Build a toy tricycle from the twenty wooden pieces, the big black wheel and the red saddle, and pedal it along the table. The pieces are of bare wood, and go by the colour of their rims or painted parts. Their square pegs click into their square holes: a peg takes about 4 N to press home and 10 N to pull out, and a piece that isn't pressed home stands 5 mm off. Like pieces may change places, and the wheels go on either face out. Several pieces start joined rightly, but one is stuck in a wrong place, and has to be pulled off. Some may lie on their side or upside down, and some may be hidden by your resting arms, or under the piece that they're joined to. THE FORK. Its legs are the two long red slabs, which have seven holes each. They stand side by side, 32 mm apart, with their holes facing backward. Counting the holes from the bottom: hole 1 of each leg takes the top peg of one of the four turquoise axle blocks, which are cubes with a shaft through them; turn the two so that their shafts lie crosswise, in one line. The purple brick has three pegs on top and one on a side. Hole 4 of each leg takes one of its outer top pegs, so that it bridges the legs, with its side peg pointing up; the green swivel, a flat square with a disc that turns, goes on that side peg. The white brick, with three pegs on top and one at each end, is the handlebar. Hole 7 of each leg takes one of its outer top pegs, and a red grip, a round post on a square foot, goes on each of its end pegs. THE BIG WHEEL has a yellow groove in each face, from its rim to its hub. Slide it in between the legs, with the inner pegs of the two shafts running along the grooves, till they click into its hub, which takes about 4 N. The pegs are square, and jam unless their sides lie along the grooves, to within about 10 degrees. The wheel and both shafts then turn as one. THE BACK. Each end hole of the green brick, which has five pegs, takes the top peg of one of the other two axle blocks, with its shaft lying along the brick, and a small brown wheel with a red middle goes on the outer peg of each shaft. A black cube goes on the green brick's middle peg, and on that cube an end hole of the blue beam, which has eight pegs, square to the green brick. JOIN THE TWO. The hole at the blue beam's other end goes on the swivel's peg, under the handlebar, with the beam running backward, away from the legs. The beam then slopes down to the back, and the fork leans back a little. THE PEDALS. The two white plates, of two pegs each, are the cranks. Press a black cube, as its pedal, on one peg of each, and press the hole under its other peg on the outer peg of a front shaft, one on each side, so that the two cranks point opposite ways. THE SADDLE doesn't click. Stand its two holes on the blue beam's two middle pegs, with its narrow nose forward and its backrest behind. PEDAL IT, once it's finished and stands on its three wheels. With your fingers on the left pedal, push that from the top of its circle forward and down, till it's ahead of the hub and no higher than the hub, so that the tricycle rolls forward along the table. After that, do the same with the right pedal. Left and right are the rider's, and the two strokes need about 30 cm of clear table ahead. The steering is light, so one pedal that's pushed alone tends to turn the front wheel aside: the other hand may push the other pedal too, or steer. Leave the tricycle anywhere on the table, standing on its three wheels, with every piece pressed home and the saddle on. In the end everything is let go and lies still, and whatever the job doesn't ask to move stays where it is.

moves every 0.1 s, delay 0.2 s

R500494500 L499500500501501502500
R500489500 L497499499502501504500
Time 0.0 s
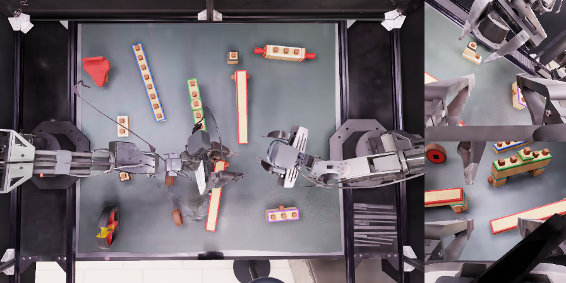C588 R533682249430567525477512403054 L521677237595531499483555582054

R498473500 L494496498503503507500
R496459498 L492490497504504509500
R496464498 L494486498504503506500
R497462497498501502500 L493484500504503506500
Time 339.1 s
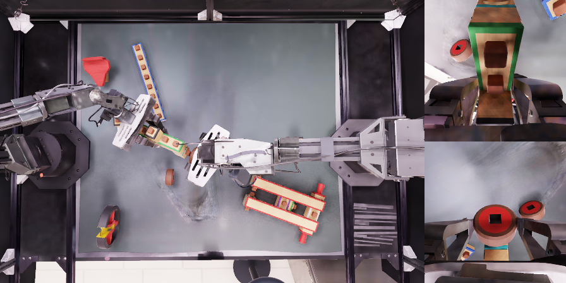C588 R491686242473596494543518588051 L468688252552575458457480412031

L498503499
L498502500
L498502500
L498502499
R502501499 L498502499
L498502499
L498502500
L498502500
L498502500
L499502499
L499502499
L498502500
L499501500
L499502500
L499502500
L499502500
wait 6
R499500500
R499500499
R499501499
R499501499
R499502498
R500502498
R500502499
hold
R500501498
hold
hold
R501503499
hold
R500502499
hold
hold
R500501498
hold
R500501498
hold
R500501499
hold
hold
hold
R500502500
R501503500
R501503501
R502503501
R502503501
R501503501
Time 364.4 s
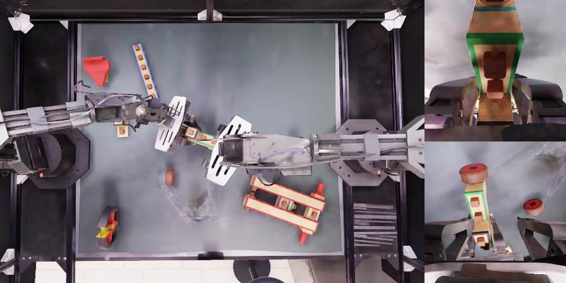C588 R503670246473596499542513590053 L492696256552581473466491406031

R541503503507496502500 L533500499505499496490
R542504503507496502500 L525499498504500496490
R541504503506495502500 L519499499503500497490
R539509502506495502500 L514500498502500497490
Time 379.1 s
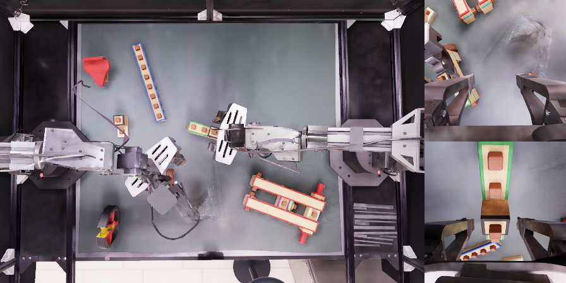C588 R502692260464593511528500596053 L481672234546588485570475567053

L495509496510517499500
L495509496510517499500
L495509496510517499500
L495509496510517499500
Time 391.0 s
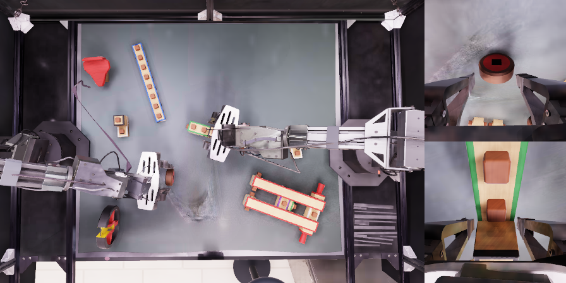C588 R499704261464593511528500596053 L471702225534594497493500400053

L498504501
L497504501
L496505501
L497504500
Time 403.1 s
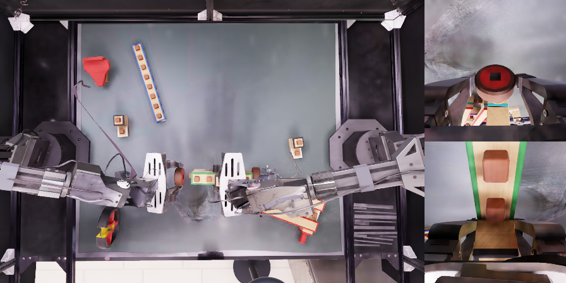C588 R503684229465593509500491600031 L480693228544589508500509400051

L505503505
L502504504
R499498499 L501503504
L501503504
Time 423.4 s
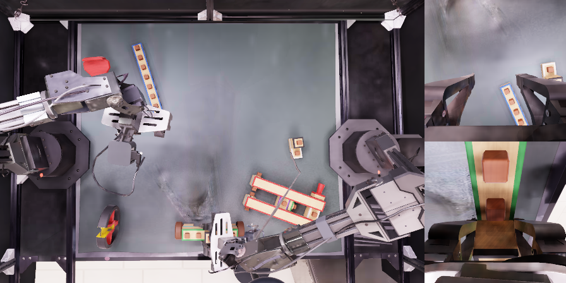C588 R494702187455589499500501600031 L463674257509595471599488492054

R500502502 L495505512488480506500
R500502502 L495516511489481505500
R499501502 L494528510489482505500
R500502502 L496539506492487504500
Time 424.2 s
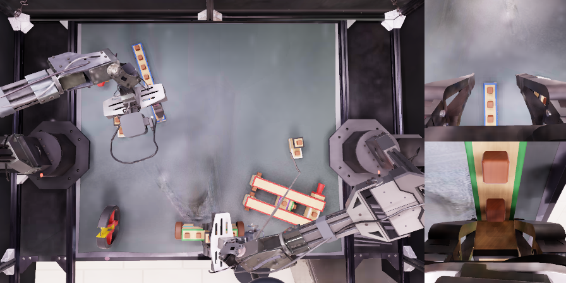C588 R494702187455589499500501600031 L460685265515590459596498530054

L498525498
L498521498
L498517498
L498515498
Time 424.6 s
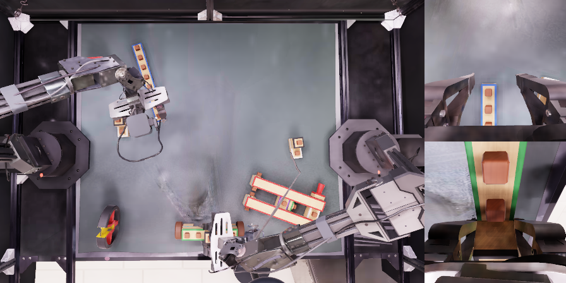C588 R494702187455589499500501600031 L461693265515590458595498531054

L497514497
L497513497
L497514497
L497513497
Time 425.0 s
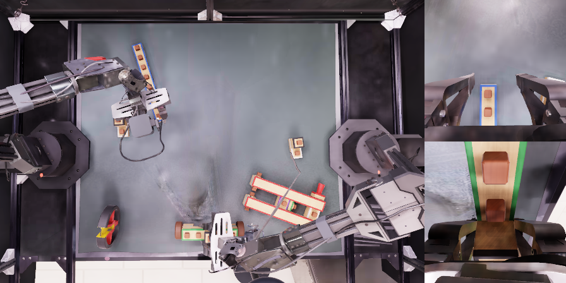C588 R494702187455589499500501600031 L461697265515589458595499531054

L497510498
L497507497
L497506498
L497505497
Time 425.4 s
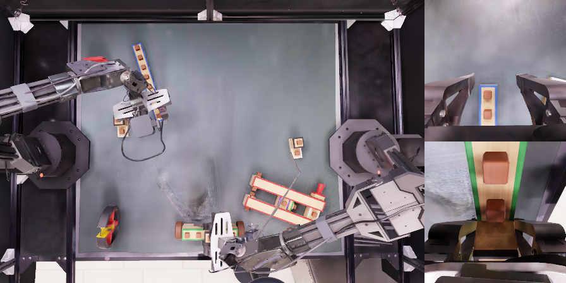C588 R494702187455589499500501600031 L461699265515589458595498531054

L497505497
L497505497
L497505497
L497504497
L496505497
L497504497
L497504497
L497504497
L497504497
L497504497
L498503498
L498503499
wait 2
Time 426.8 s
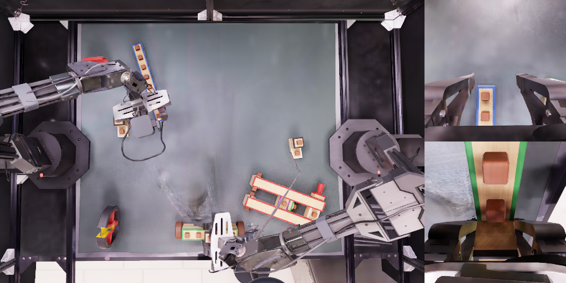C588 R494702187455589499500501600031 L460700265515589457595500531054

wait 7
R499499500500500500514
R500500499500499500505
hold
hold
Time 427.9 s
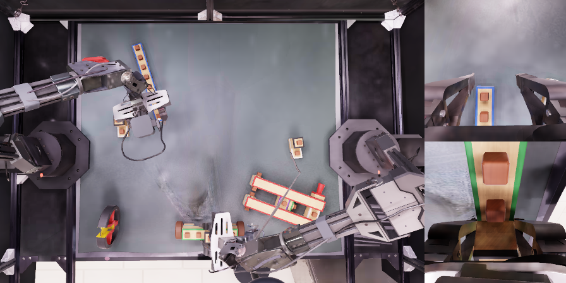C588 R495702187455589499500501600035 L460701265514589456595500532054

hold
hold
hold
hold
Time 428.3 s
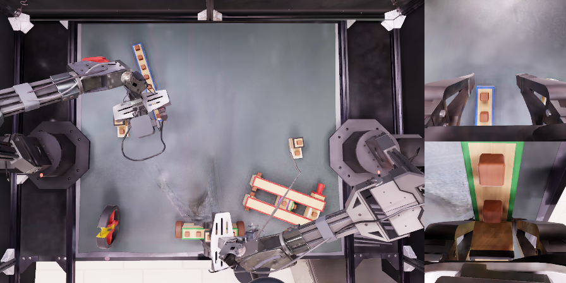C588 R495702187455589499500501600036 L460701265514589456595500532054

hold
R502499500 L501501503
R506500500 L501503505
R513498500 L501505509
R520496499 L502506511
R524491497500501502500 L503506514
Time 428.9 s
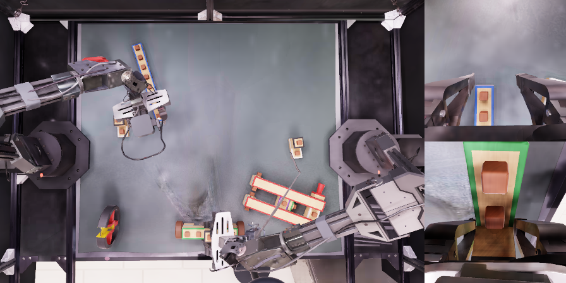C588 R495703187456590499499501600036 L460701265514589456595501532054

R527489495 L504506514
R526490495 L504505514
R524491495 L504505513
R519491497 L504503511
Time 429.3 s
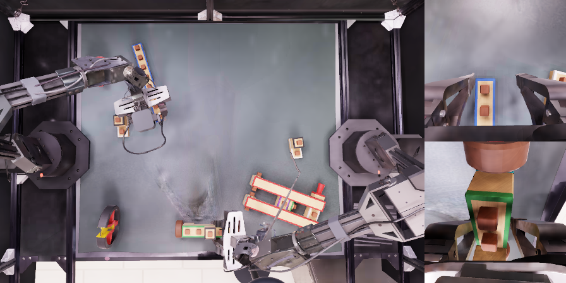C588 R504704188456590501501500600036 L459704268514589456595501532054

R515492498 L504502510
R513493498 L504501508
R511493498 L503501508
R509493498 L503501508
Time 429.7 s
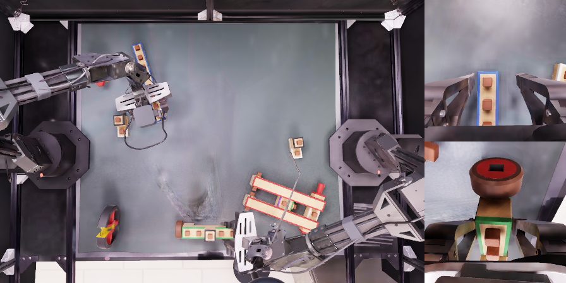C588 R511703187456590501500499600036 L460706271514589456595501532054

R509494497 L504501507
R509493497 L504501507
R509493497 L503501506
R507494498 L503500506
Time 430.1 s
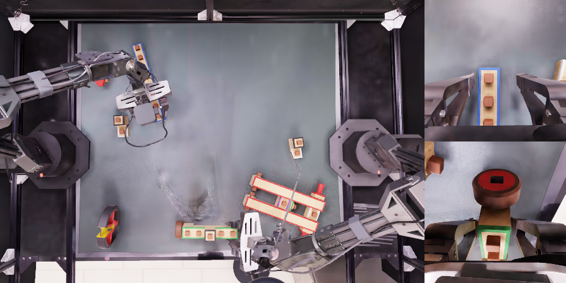C588 R514703187456590501500499600036 L460707272514588455595501532054

R504495498 L503499505
R501495498 L503499504
R500495498 L503498503
R500495498 L504498504
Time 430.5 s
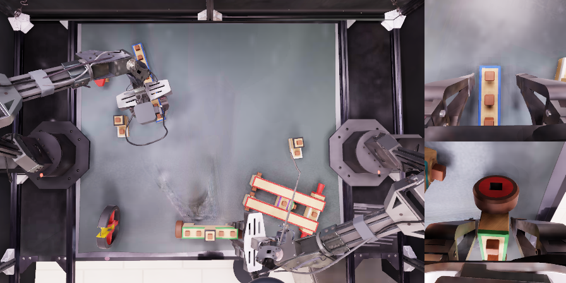C588 R516703187456590501500499600036 L460707273514588455595501532054

R500495498 L502499502
R500495498 L502499502
R501495498 L502499502
R500495498 L502499502
R501497499 L501499502
R501497499 L502499502
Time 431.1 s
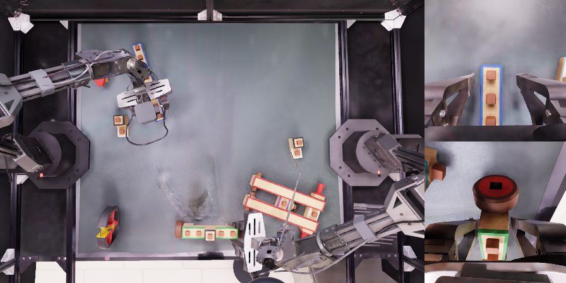C588 R516702187455589500500500600036 L460707273514589456595501532054

R501497499
R501497498
R500496498
R501497498
R501497499
R500497499
R501497498
R500496498
R500497499
R500497499
R500497499
R500497499
R500497499
R500497499
R501497498
R501499499500501500464
R500499499500501500464
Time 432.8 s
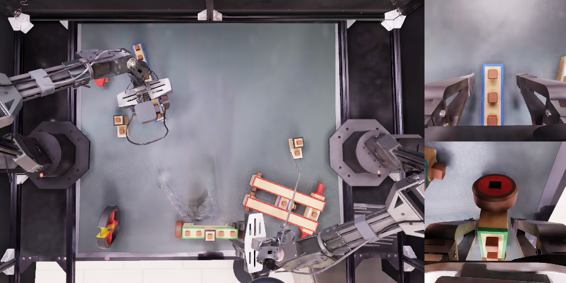C588 R516702187455589500500500600036 L460707274514589456595500532054

R500500501500500500469
R500500500500500500469
R500500500500500500469
hold
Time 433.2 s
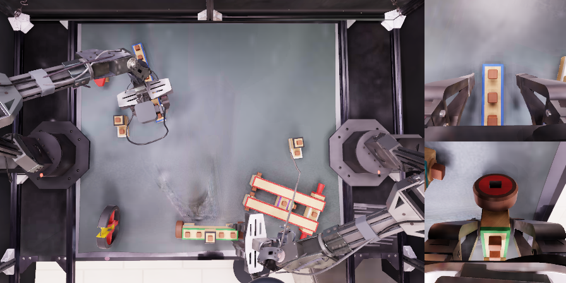C588 R516701187455589500501500600031 L460707274514589456595500532054

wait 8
L500501499
L500503499
L501505497
L501507496
L500508494
L500509493
L499510491
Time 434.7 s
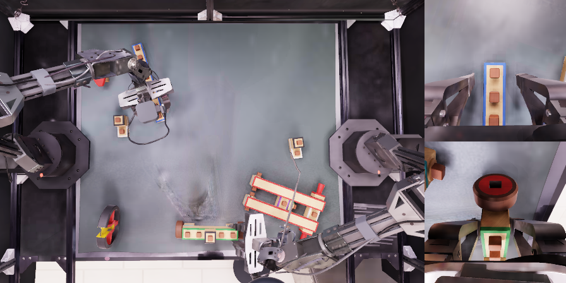C588 R516701187455589500501500600031 L461708275515589457595500533054

L499510490
L499509490
L498507490
L498505492
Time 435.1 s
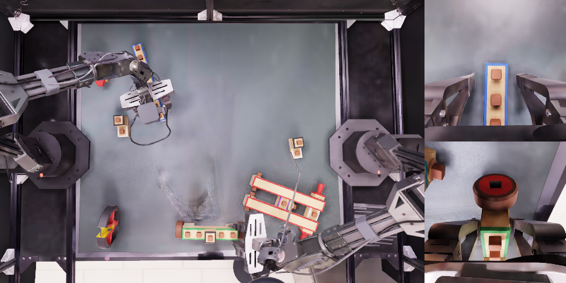C588 R516701187455589500501500600031 L462710274516589457594499533054

L497504492
L497503492
L497503492
L498503493
L498503493
L498503493
L498503493
L498503493
L497503493
L497503493
L497503493
L497503493
L498503493
L497503493
L497503493
L497503493
L497503493
L498503493
L497503493
L497503493
L497503493
L497503493
L497503493
L497503493
L497504492
L497504491
L497505489
L500500500500500500500
L500500500
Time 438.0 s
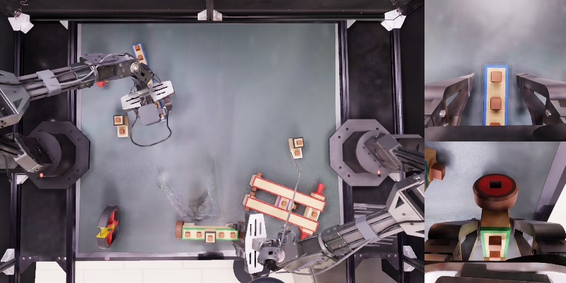C588 R516701187455589500501500600031 L462711273516589457594499533054

hold
L499501498
L499501498500500500460
L500501499500500500460
L499501499500500501460
L499501498500501501470
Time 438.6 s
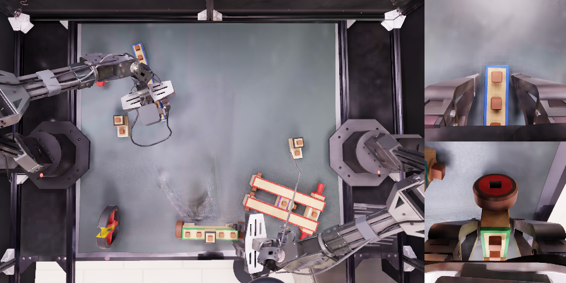C588 R516701187455589500501500600031 L462711273516589458594499534036

L499501498499501500470
L499501498499500500470
L499501498
L499501498
L499501498
L499501498
L499501498
L499501498
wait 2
L499501498
L499501498
hold
L499501498
L499501498
L499501498
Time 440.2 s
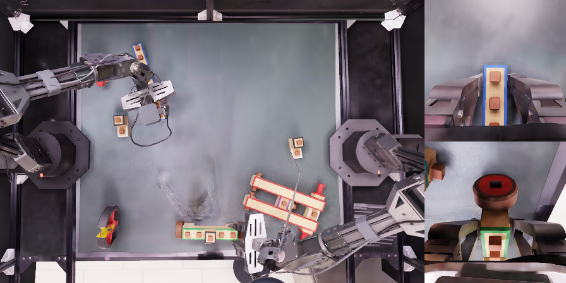C588 R516701187455589500501500600031 L462711274517589457594499533031

L499501498
L499501498
L499501498
L499501499
L499501499
L499501498
L499501498
L499501499
L499501499
L499501498
L498502498
L499496498
L499491499
L501478494500501501490
L505465490
L512464479502503499490
L515470470502505498490
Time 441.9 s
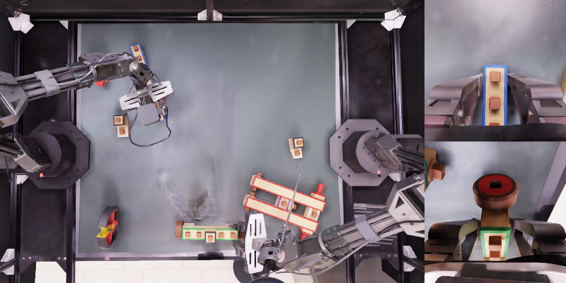C588 R516701187455589500501500600031 L461708272515588456594501534031

L517476467502506498490
L517479465501505498490
L518480464501505498490
L519480461501505498490
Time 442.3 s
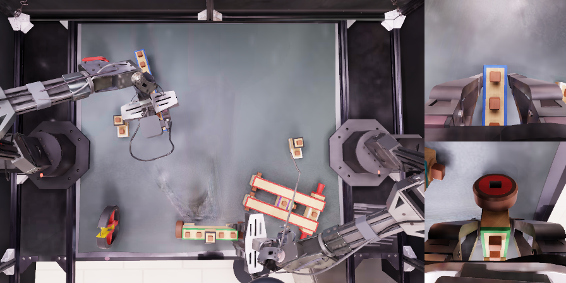C588 R516701187455589500501500600031 L465700263512589455596501529031

L514484473501503498490
L514484472501503498490
L516483469501503498490
L519481463501505498490
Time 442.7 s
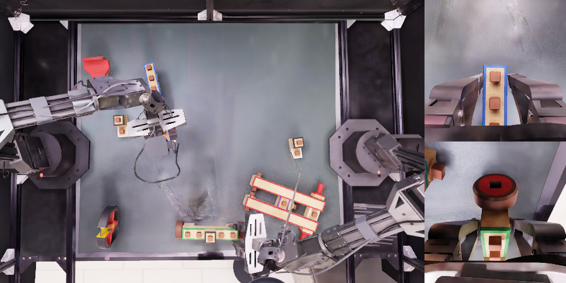C588 R516701187455589500501500600031 L470697251510589455597502524031

L514484471500504498490
L514484472500504498490
L516484469500503498490
L518483462500504498490
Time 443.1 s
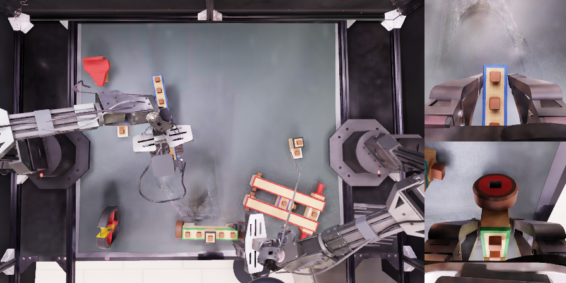C588 R516701187455589500501500600031 L474693241508589454598502520031

L513488469500504499490
L513488470500504499490
L515487469500503499490
L517485462500504499490
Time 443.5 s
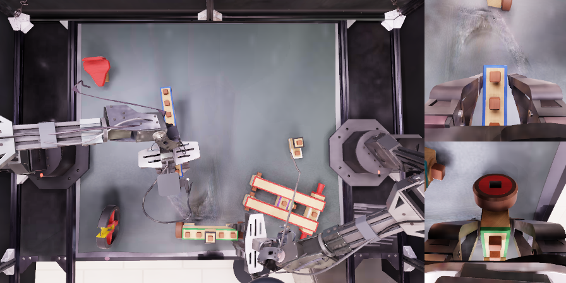C588 R516701187455589500501500600031 L478689231506588454599501516031

L513488470500504499490
L513488470500504499490
L515487468500504499490
L517484462500504498490
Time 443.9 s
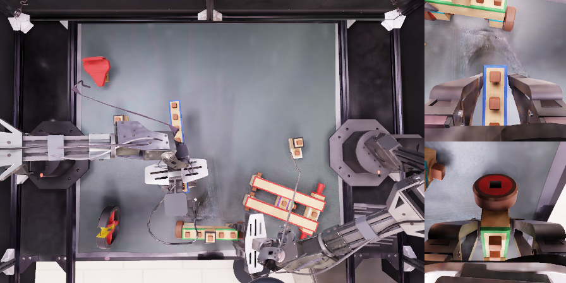C588 R516701187455589500501500600031 L482686221504588453599501512031

L512487470501504498490
L512486470500504498490
L515485468500504499490
L517483462500504498490
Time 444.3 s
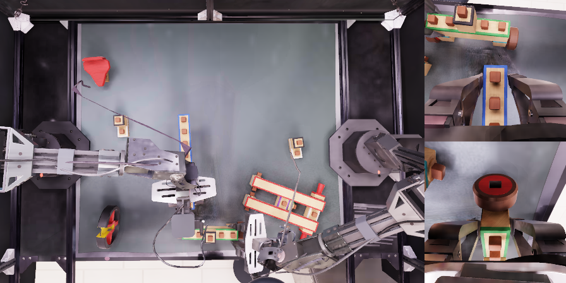C588 R516701187455589500501500600031 L487683211502588453600502508031

L511487469500504498490
L510487472500503498490
L512487476500502498490
L512487476500502498490
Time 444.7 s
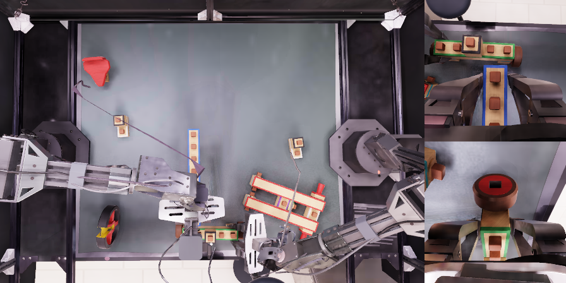C588 R516701187455589500501500600031 L491680200500588453600502503031

L509487477500503498490
L508488481
L507489485
L506490487500501498490
